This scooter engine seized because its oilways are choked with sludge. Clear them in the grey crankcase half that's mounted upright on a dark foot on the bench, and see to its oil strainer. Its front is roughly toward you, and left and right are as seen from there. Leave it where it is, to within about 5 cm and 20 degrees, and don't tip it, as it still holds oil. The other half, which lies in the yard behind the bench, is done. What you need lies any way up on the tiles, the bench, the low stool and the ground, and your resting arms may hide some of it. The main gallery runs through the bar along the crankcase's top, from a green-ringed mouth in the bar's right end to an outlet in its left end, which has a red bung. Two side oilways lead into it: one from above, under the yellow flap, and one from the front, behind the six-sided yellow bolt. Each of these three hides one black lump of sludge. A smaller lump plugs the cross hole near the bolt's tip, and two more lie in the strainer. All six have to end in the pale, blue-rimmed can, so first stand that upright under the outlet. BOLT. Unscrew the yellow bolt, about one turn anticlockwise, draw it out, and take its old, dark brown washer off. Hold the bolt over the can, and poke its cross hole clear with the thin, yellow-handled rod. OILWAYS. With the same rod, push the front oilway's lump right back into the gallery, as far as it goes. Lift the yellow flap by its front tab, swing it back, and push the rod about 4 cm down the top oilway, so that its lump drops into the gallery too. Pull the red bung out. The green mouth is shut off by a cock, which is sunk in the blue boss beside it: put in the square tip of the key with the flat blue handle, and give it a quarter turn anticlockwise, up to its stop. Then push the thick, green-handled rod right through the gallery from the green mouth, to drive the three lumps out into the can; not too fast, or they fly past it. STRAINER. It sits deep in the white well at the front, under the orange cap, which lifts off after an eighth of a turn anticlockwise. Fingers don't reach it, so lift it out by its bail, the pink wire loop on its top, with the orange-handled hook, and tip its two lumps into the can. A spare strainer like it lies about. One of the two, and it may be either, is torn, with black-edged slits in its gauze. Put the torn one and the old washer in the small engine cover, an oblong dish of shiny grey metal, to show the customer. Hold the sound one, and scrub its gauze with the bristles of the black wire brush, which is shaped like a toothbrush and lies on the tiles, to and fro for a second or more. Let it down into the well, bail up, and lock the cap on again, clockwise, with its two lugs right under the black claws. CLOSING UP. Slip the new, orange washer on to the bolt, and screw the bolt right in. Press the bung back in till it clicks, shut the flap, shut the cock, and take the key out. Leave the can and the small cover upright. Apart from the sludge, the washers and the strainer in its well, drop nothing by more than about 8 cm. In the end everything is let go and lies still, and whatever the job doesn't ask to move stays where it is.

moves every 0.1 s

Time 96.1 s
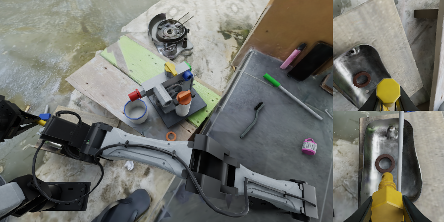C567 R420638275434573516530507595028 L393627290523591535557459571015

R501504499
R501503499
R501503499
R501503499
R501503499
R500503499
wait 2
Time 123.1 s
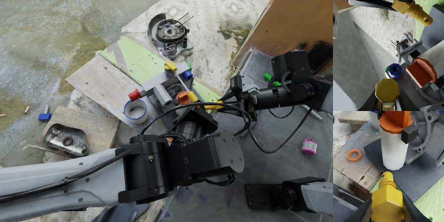C567 R541615298419557509511501599028 L520594289532543584455585474015

L490479512
L491481511
L491483510501501497490
L491484511501501497490
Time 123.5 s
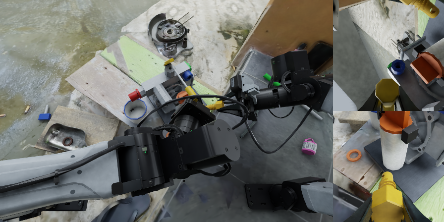C567 R541615298419557509511501599028 L519592292532543584454585474015

L491486511501500497490
L491487511501500497490
L490489511501501497490
L491489509501501497490
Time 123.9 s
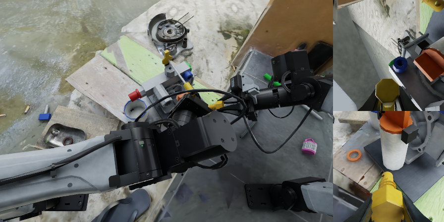C567 R541615298419557509511501599028 L518591295532543584455585474015

L492489506501501497490
L494490504501501497490
L494490503501501497490
L494491503501501497490
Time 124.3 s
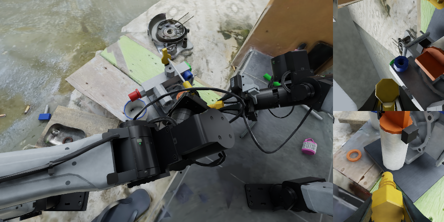C567 R541615298419557509511501599028 L517591295533543584455585474015

L493491503501500497490
L494491503
L497494503
L499498502
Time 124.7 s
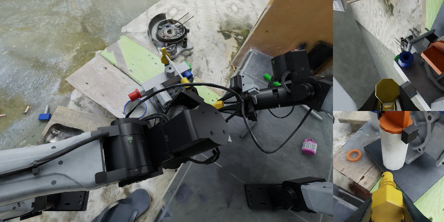C567 R541615298419557509511501599028 L516588296534541585457587475015

L500502500
L500503499
L500502499
L500502500
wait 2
L501501494499499502490
L501502489499498503490
L510499472497500504490
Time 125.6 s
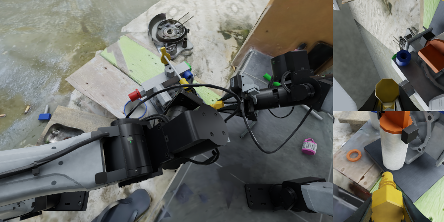C567 R541615298419557509511501599028 L515589295532542585456586474015

L521495457495501503490
L517483467482502494490
L505478486469501488490
L488472509461498483490
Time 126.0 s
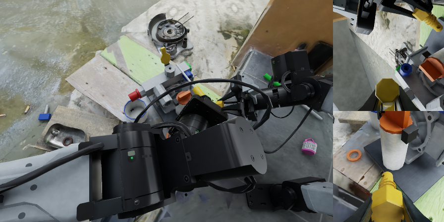C567 R541615298419557509511501599028 L521580288540551576463585462015

L481466517457498480490
L481464513456499478490
L484462507455502476490
L487466505455503475490
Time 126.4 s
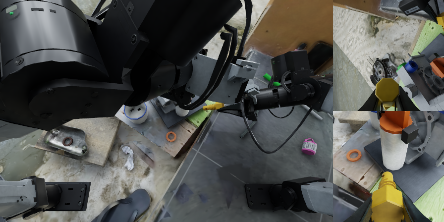C567 R541615298419557509511501599028 L515566298549563561486574435015

L490476505454504476490
L493491506453505477490
L496501506452506478490
L496501509454506477490
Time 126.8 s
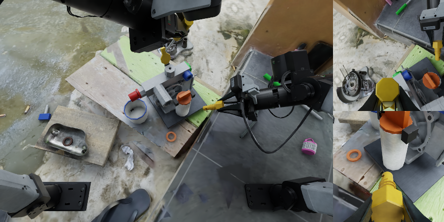C567 R541615298419557509511501599028 L508554308566564539507547412015

L497494511457506475490
L495501515463504478490
L493510518468503481490
L497520511477503488490
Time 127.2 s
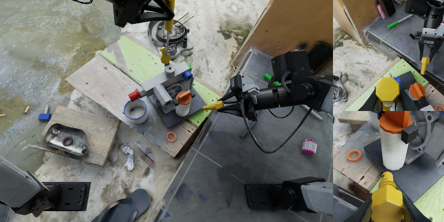C567 R541615298419557509511501599028 L501554319579557520518510402015

L503525505485504493490
L509518498491505496490
L510505495496505496490
L509496495499505496490
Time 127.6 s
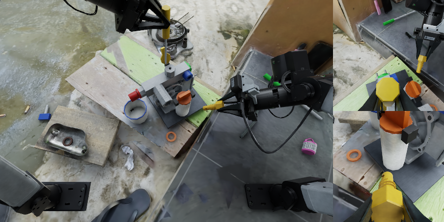C567 R541615298419557509511501599028 L500560321581557515518501402015

L508498495498504496490
L508499495498504497490
L507499495498504497490
L506500496498503498490
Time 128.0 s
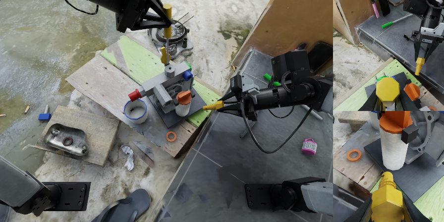C567 R541615298419557509511501599028 L501559320582556513516500401015

L505501497498502499490
L504502499
L503503499
L502502500
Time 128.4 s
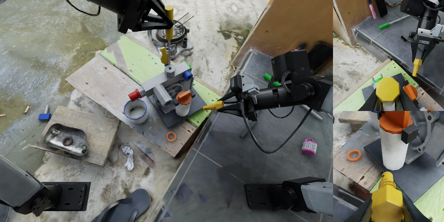C567 R541615298419557509511501599028 L502559319583555511515498401015

hold
hold
hold
hold
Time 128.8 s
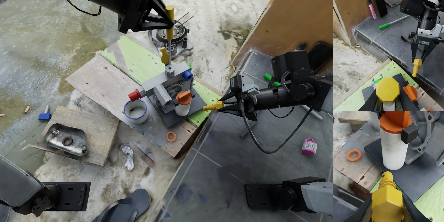C567 R541615298419557509511501599028 L502559319583555511515498401015

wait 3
L500503500
L500505500
L500507500
L500509500
L500509499
L500506499
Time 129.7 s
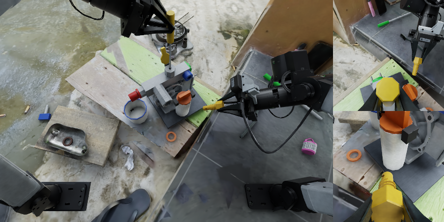C567 R541615298419557509511501599028 L503562320582556510515497401015

L499502499
L498499498
L498499498
L498500498
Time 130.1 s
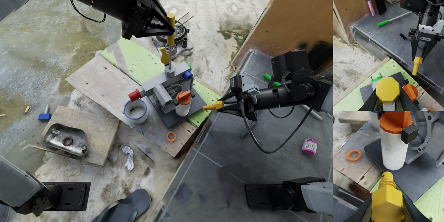C567 R541615298419557509511501599028 L503563320582556510514497401015

L499501499
L499502499
L499502499
L499502499
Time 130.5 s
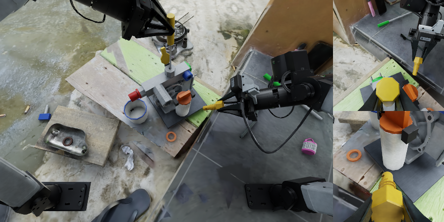C567 R541615298419557509511501599028 L503563319583555511514497401015

L499502499
L499502499
L499502500
L500502500
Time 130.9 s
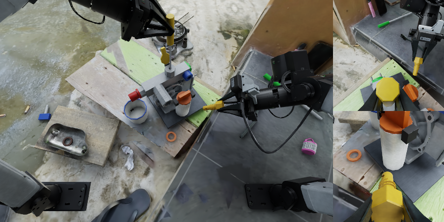C567 R541615298419557509511501599028 L502563319583555511515498401015

hold
hold
hold
hold
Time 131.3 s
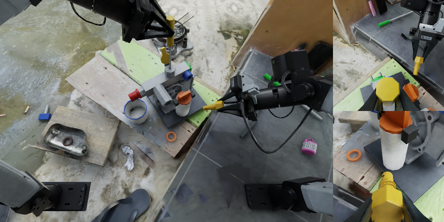C567 R541615298419557509511501599028 L503564319583555511515498401015

L499498500
L499498500
L499498500
L499498500
L499498500
L499498500
L499498500
L499498500
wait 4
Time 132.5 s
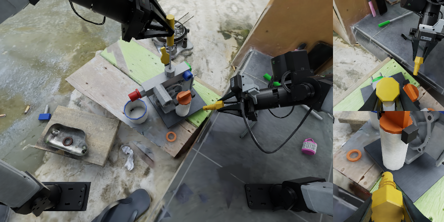C567 R541615298419557509511501599028 L502563319583555512515498401015

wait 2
L500503500
L500506500
L500509500
L500510500
L500511500
L500508499
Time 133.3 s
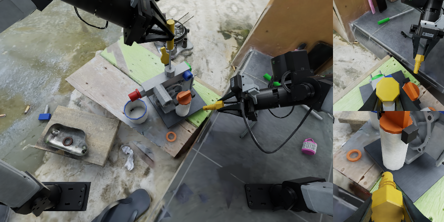C567 R541615298419557509511501599028 L503567320582556511515497401015

L500508499
L500505499
L500503498503500498490
L499499498503500498490
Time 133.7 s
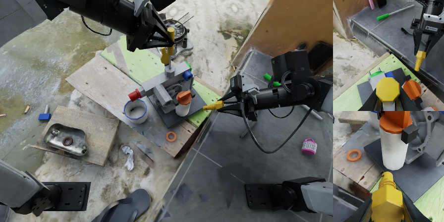C567 R541615298419557509511501599028 L503572320581557510515496401015

L499498498503500498490
L499498498503500498490
L499501498503500498490
L499500498503500498490
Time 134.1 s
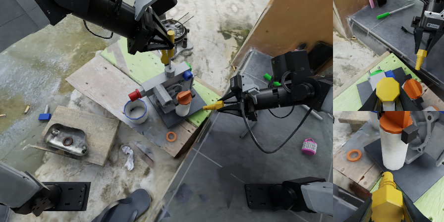C567 R541615298419557509511501599028 L503574320581557510515496401015

L500497498503500498490
L500494498503500498490
L499493498503500497490
L499493497503500498490
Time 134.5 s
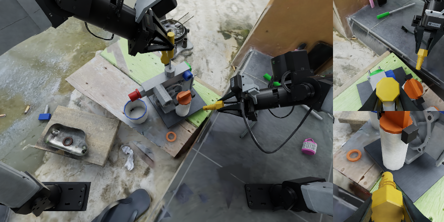C567 R541615298419557509511501599028 L503575320582557510515496401015

L499493497503500498490
L500492498503500498490
L500495499
hold
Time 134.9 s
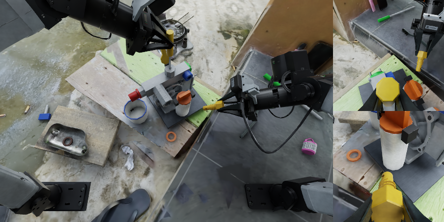C567 R541615298419557509511501599028 L502572319583555512515499401015

hold
L501502500
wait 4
L499495498498500501490
L498490496497500502490
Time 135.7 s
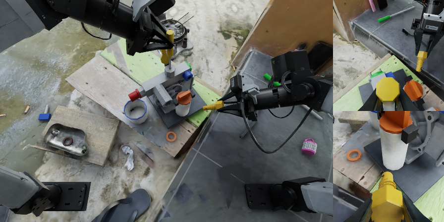C567 R541615298419557509511501599028 L502572319583555512515499401015

L497480495497500502490
L497475496497500502490
L497477497496500502490
L498483497494501503490
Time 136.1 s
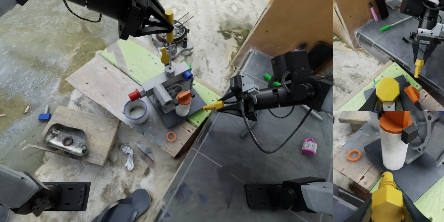C567 R541615298419557509511501599028 L502559318584552514515502401015

L495482497494501502490
L492477496495501500490
L490476497496501499490
L491476499498500498490
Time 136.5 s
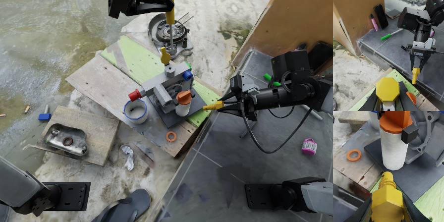C567 R541615298419557509511501599028 L501546317586549515514505401015

L494490503
L496504505496500501490
L494513512495501501490
L489515518496501500490
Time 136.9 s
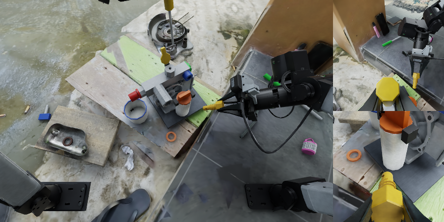C567 R541615298419557509511501599028 L500541317588546515514507401015

L481516527498501498490
L476515532500501497490
L480520531499501498490
L485522528500501500490
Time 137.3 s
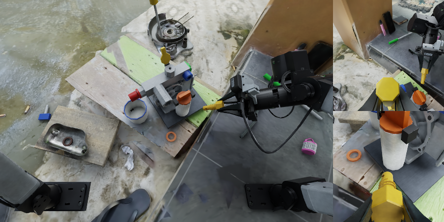C567 R541615298419557509511501599028 L492544325588544517516506402015

L497529519498502502490
L504537513495502505490
L506537510494501506490
L507533509495501506490
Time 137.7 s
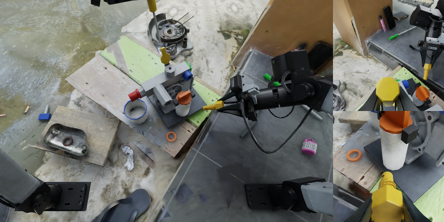C567 R541615298419557509511501599028 L492550328588546515515504401015

L505526508497500505490
L504522507497500504490
L502519507498500503490
L500515508498499503490
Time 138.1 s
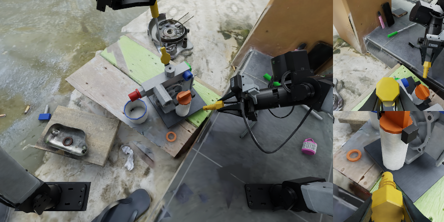C567 R541615298419557509511501599028 L493552328587547514515503401015

L500514507499499503490
L500512507
L500512506
L500510505
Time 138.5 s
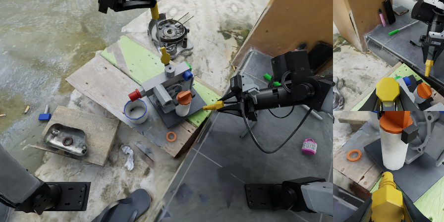C567 R541615298419557509511501599028 L493554329586549515515503401015

L500507503
L499503501
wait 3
L501499497
L503498495
L505498491
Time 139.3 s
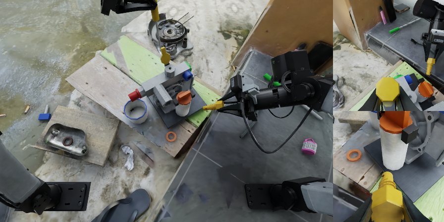C567 R541615298419557509511501599028 L493556330586550515515503401015

L508497486
L510494483
L509485480503499497490
L507477479505499496490
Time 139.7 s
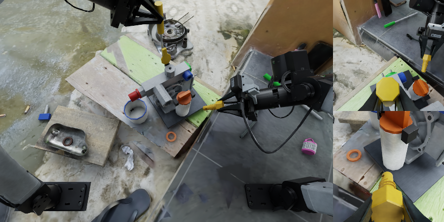C567 R541615298419557509511501599028 L497562326584553512515499401015

L507474478505499495490
L508476480505499495490
L509482481503499496490
L511487479502500495490
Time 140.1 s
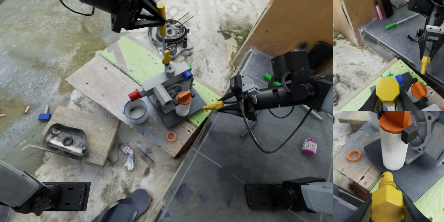C567 R541615298419557509511501599028 L498560323583553516517503401015

L512490477500502495490
L511494476499502495490
L511497475497503496490
L510498476496504496490
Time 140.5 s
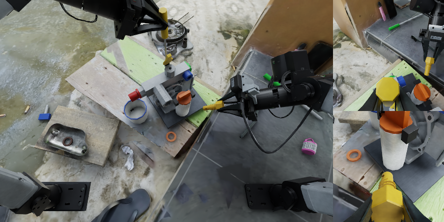C567 R541615298419557509511501599028 L499562322583552520519508402015

L510498476494504496490
L510497477493505496490
L509495476492505497490
L507493476492505497490
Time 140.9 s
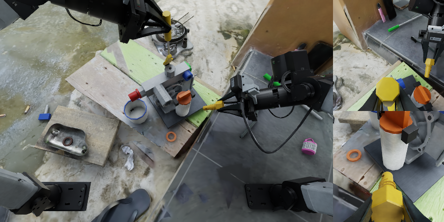C567 R541615298419557509511501599028 L501562321584551520518509402015

L503494479492504497490
L503494479492504497490
L503494479492504497490
L503494480493504497490
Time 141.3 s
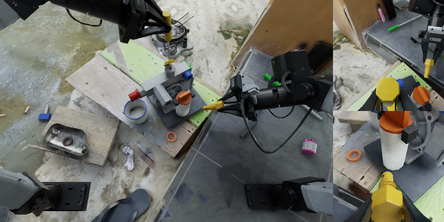C567 R541615298419557509511501599028 L501562321584551520519508402015

L503494480493504498490
L502494481494504498490
L502494483495504498490
L502494483495504498490
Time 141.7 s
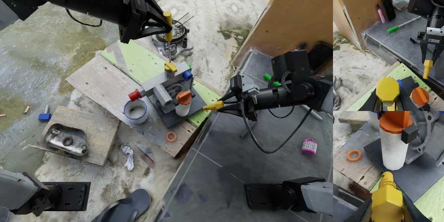C567 R541615298419557509511501599028 L501562320584550520519508402015

L502495484495504498490
L502495484495504498490
L501497486495503499490
L496502502
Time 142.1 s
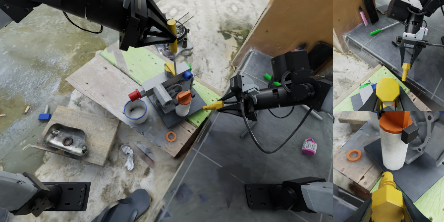C567 R541615298419557509511501599028 L503561311587549507511496401015

L494502517505496501490
L497500520508496501490
L497499520509496500490
L499499518508496500490
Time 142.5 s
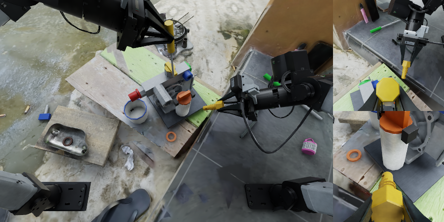C567 R541615298419557509511501599028 L502561312586550509513496401015

L500499514507497500490
L501499511506498500490
L502498510506499499490
L503498508505500499490
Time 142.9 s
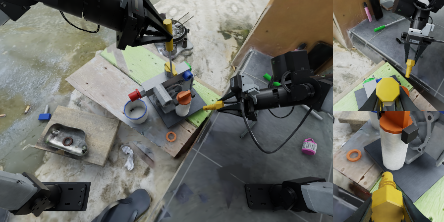C567 R541615298419557509511501599028 L501561313585551511514498401015

L503497507505500499490
L503497506504500498490
L503497506504500498490
L497495501503500499490
